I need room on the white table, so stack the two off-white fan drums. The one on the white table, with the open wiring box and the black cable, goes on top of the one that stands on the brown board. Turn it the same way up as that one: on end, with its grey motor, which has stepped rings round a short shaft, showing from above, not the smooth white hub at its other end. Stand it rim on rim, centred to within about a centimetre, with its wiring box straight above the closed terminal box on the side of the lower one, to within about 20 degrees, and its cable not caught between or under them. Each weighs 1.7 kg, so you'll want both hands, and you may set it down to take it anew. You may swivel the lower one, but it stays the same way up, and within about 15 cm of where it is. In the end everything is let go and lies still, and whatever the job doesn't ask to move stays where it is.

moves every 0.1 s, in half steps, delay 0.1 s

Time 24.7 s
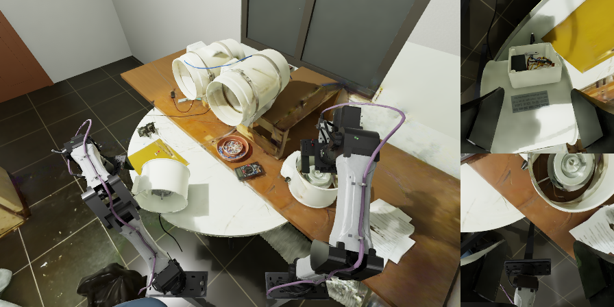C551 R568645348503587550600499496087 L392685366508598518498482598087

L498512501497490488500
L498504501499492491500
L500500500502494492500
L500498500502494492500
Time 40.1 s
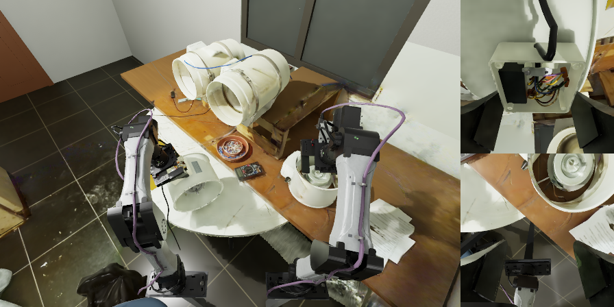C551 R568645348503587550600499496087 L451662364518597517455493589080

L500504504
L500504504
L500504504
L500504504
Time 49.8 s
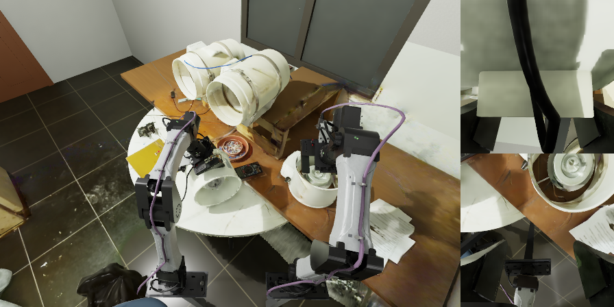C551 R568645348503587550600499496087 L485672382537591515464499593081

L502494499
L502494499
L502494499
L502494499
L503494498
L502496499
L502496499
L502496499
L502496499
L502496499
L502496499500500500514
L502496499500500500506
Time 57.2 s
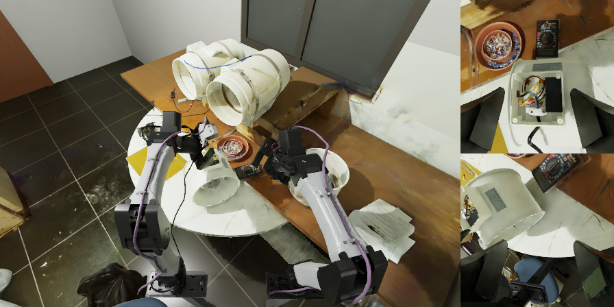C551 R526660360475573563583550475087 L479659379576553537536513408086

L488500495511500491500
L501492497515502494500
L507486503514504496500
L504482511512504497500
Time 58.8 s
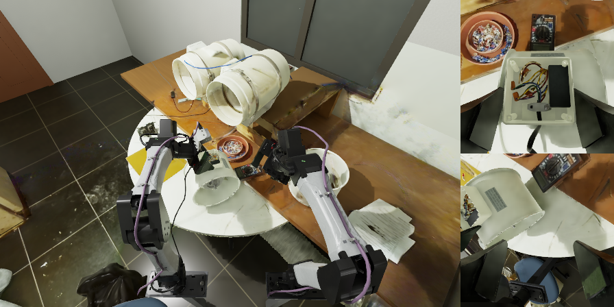C551 R526660360475573563583549475087 L477667380581549533537502407086

L500498500493498497500
L500498500493498497500
L500498500495498499500
L500498500495498499500
hold
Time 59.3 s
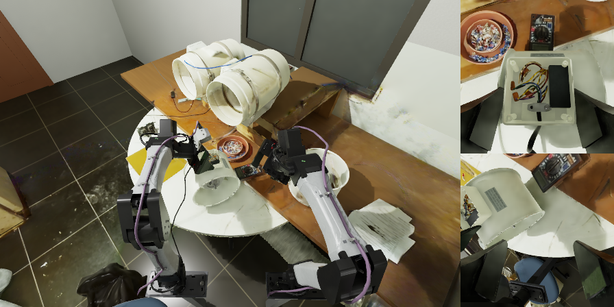C551 R526660360475573563583549475087 L477667380581549533537500407086

hold
hold
hold
hold
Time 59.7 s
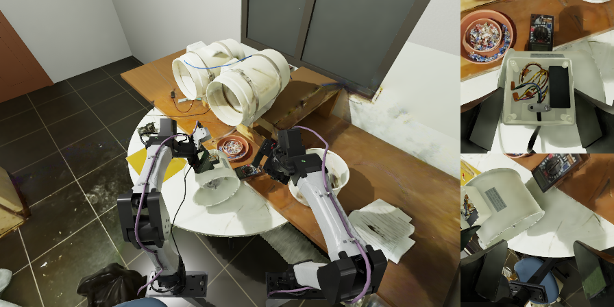C551 R526660360475573563583549475087 L477667380581549533538499408086

L499500498500500500460
L499500498500500500460
L498500504503498501460
L498500504503498501460
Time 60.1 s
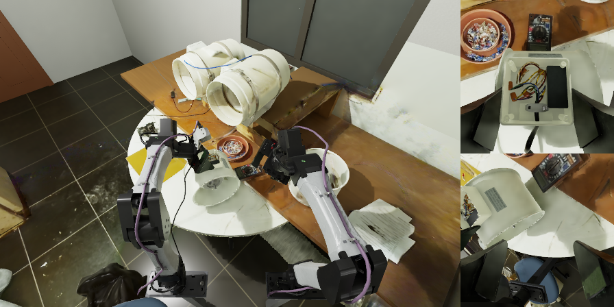C551 R526660360475573563583549475087 L477667379581549532538498407081

L499500503501498502460
R500500500500500500473 L494474501501494502490
R500500500500500500473 L490450499501490502490
R500500500500500500484 L484424496501478502490
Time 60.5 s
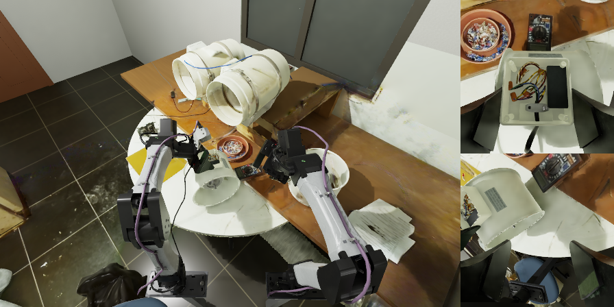C551 R526660360475573563583549475069 L477667379581550532538497408081

L480398493502468499490
L479390492507460496490
L479382484510452494490
R490510506502506508500 L484376481516450493490
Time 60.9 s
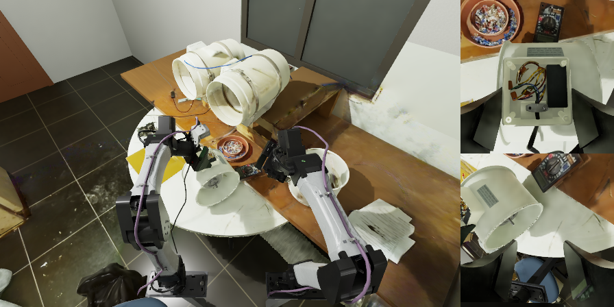C551 R526660360475573563583549475061 L472666380572557539552493415081

R479522512504510514500 L490372483524450490490
R467538519506514526500 L497366490531452489490
R455542522509518534500 L504360500537454487490
R446534523514520543500 L508356509545456490490
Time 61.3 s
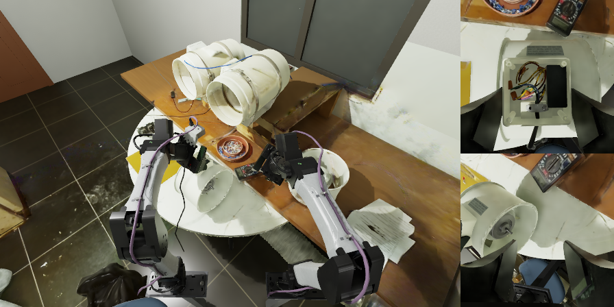C551 R524667361474574562579553470061 L466666375555567551575489434081

R456502519519514535500 L517356518551472488490
R470476516521510527500 L523354523556486488490
R481460516520504518500 L527354530557498487490
R486466508514502512500 L530354531559502486490
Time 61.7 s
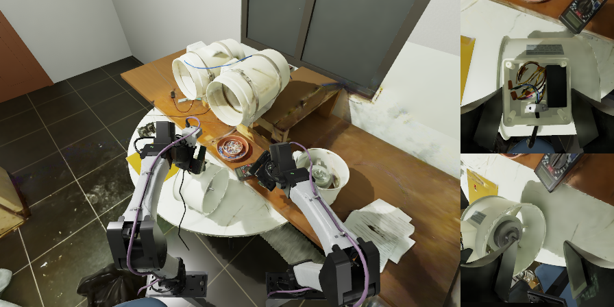C551 R519673363471569566570563465061 L463666373543571556585489449081

R488478500510500508500 L532354530560506488490
R491484496507500508500 L532354530560506488490
R492488495506498506500 L531356528561508489490
R495492496 L527360530559508490490
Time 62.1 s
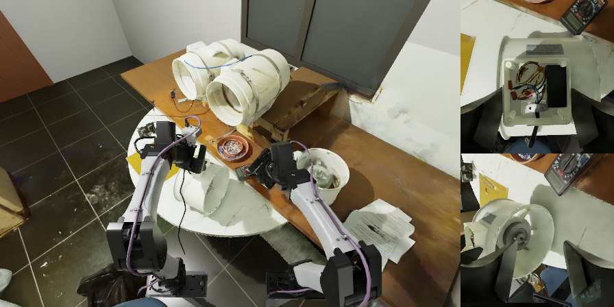C551 R518670364468565569567567468061 L465664372543570557586488451081

R482514501504504514500 L515366533557494494490
R469538502505510527500 L501382537552478497490
R457552502504514537500 L488398542545464501490
R451544511506516545500 L475414548541454506490
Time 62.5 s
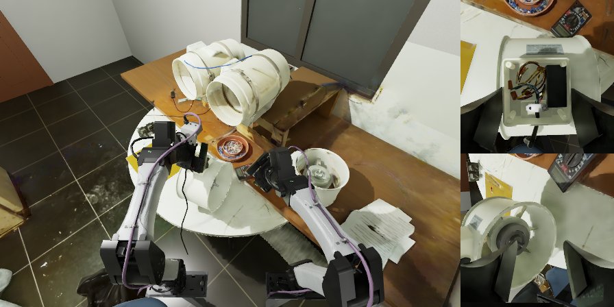C551 R515675362465563570561572466061 L467656369543564563587489452081

R445526521511518549500 L462424553537444508490
R440522524515518552500 L456430554537442511490
R435524527514518555500 L451428555538440513490
R436528529512518551500 L452428552539446511490
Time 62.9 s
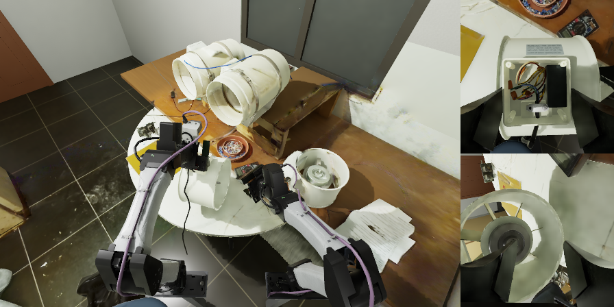C551 R506685361457554573542583463061 L467654368529565570595491469081

R441526530511520547500 L453426551538452510490
R451514531512520539500 L455424550538458510490
R473494532513518530500 L459426552541466510490
R482490529513516525500 L462424553541470510490
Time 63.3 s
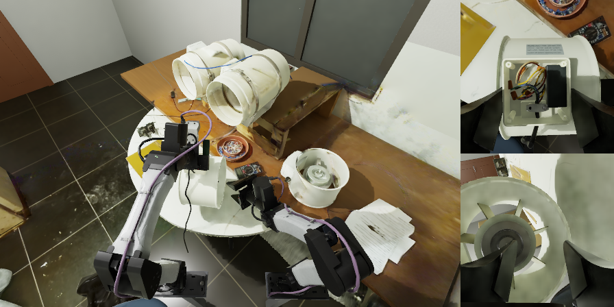C551 R496693360450544574523590462061 L466654367518567572598493483081

R485496523511516522500 L463420555543472509490
R484512512506514518500 L463418555544474511490
R487520510504512514500 L463418555544474511490
R494514513503512512500 L463418555542476512490
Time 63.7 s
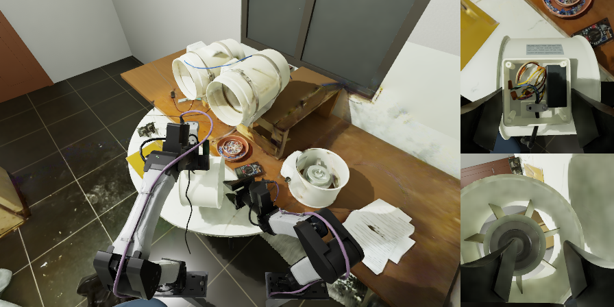C551 R491693361448536577511593464061 L465654367514568572599493487081

R500508516503512510500 L464418556542478512490
R500508512502512508500 L464418556542478512490
R498514508502510508500 L466418557544480511490
R498522504500510507500 L466418557544480511490
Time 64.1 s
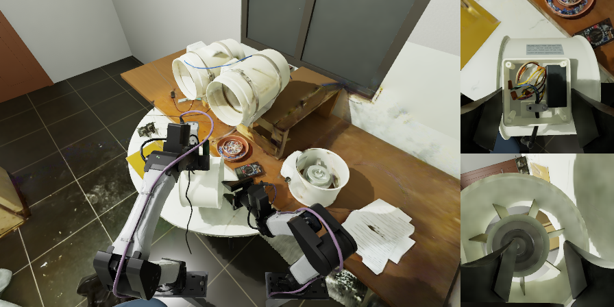C551 R489693361447531579503594466061 L465654366512568572599494489081

R500524504499510505500 L470418555543482509490
R502516508499510503500 L475422556542486508490
R504510511501508502500 L482426555540488504490
R507510512502508499500 L489436553537492504490
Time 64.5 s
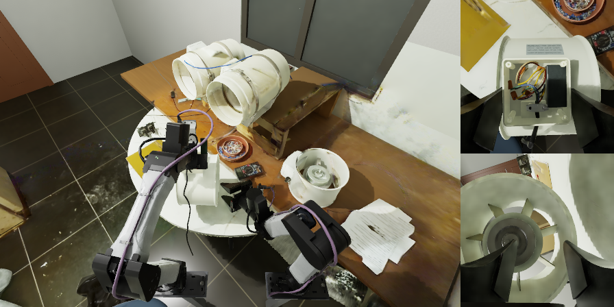C551 R488694360447529579500594466061 L462652367506566575600498494081

R509516511498508497500 L494444548532494502490
R511520510497508495500 L498452543528496500490
R511520510497508495500 L502458538525500499490
R508520509497506495500 L505460539524500497490
